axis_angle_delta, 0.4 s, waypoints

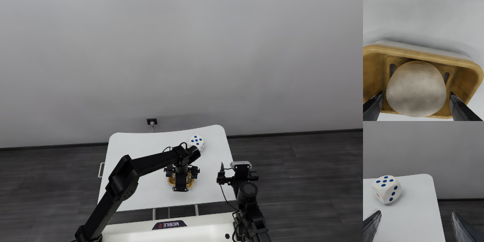R 242 -301 185, 97 -3 -25, -4 -100 -2, 83. L 271 -75 38, 4 1 -100, 15 99 1, 76. Camera -88 -61 952, 62 -4 -79, -9 -100 -2

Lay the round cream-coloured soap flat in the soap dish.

right position: 0.0 0.0 0.0
left position: -0.4 0.1 3.2; rotation: 0.60 0.04 0.80 0.5; gripper: 7.7
